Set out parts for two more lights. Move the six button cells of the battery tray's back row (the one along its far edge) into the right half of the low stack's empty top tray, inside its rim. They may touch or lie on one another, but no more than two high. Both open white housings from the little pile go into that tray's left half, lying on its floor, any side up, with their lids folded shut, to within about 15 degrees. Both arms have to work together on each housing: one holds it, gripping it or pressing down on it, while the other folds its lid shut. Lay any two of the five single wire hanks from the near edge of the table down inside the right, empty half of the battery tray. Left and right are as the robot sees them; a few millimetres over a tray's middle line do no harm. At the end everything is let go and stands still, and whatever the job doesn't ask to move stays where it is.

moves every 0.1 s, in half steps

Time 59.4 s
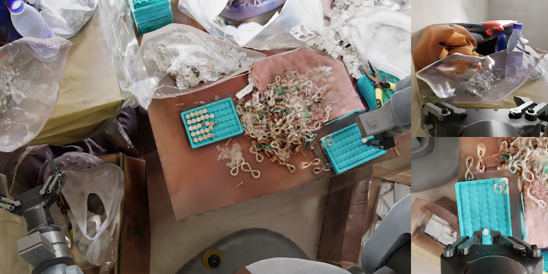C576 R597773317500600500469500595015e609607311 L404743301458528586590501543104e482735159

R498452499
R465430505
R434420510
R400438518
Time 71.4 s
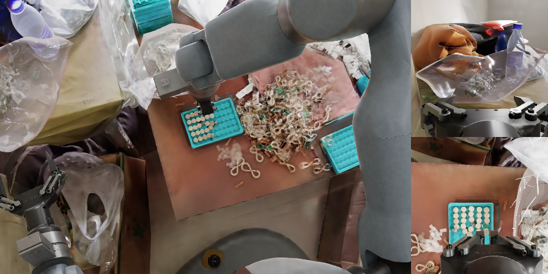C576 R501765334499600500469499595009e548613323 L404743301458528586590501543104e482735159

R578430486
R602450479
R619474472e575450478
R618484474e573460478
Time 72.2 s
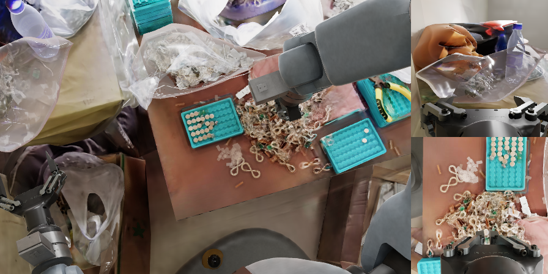C576 R547756327499600501468499595009e580597314 L404743301458528586590501543104e482735159

R618498474e592490469
R618500474e591492467
R614502472
R615502477
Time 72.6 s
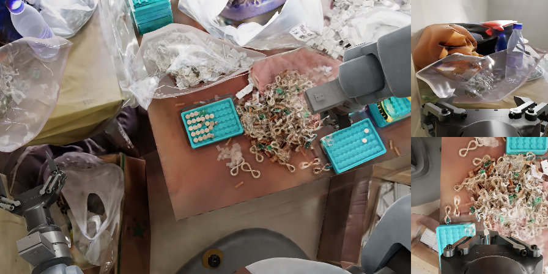C576 R568756323499600500468499595009e594595309 L404743301458528586590501543104e482735159

R617508477
R617514477e543500478
R610534479e546522496
R604550486
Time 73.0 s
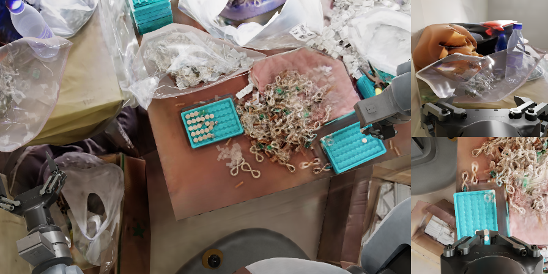C576 R594761319498600500468499595009e603597305 L404743301458528586590501543104e482735159

R571564490
R537570495
R513554500
R505534504
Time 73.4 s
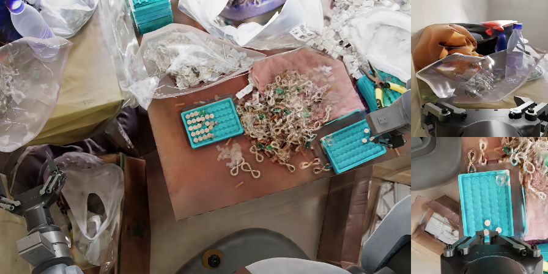C576 R601773317499600500469500595009e610607310 L404743301458528586590501543104e482735159

R503516505
R501506503
hold
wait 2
R502500501500500500514
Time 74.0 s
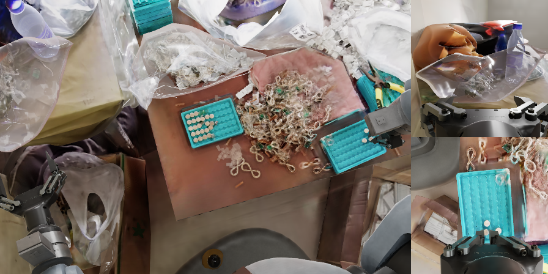C576 R601774317499600500469500595010e610608310 L404743301458528586590501543104e482735159

R501500503500500500505
R499476502
R498454499
R467432504
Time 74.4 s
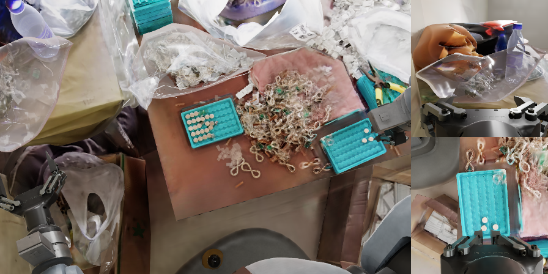C576 R600768318499600500469500595014e607603308 L404743301458528586590501543104e482735159

R439420505
R403436512
R386458515
R372478513
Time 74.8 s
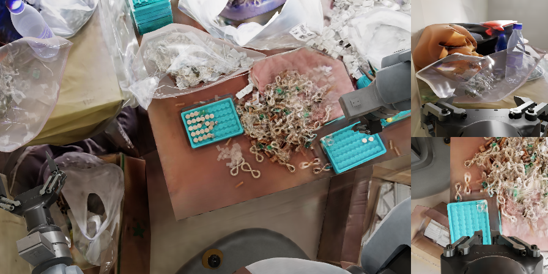C576 R581757322499600500470499595014e601595305 L404743301458528586590501543104e482735159

R373488515e495520522
R374496511e493534534
R373498515
R374500520
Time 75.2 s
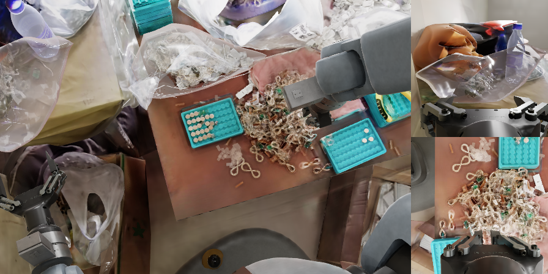C576 R556755325499600500470500595014e596600312 L404743301458528586590501543104e482735159

R375500520
R377500521
R377502521
R377504523e381508524
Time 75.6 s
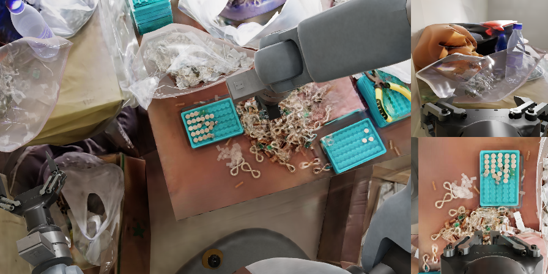C576 R530756328499600499470500595014e580605320 L404743301458528586590501543104e482735159

R375506522e371504515
R376516525
R381528524
R399552519
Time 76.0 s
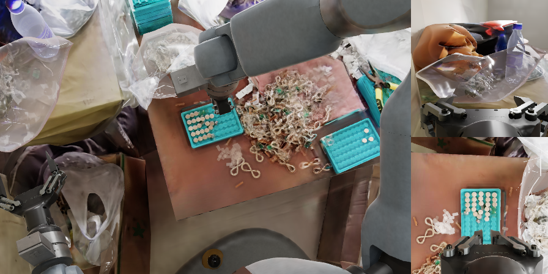C576 R506760332499600500469500595014e557610323 L404743301458528586590501543104e482735159

R415572516e398560511
R457572509e424552507
R487560508
R503534505
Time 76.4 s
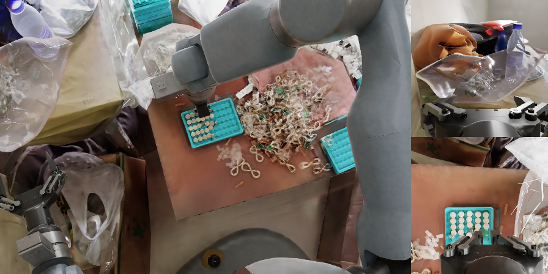C576 R498773334499600500469500595014e544619325 L404743301458528586590501543104e482735159

R501510498
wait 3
R496500501
R496500501
R498504499
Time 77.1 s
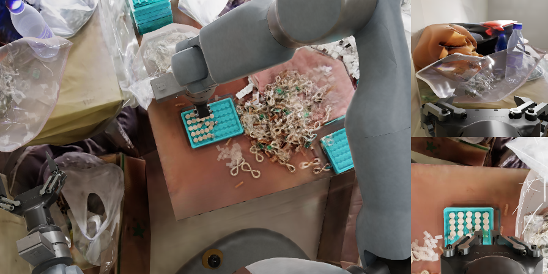C576 R498773334499600500469500595014e544621325 L404743301458528586590501543104e482735159

R499508497
R499512497
R496510499
R492506498
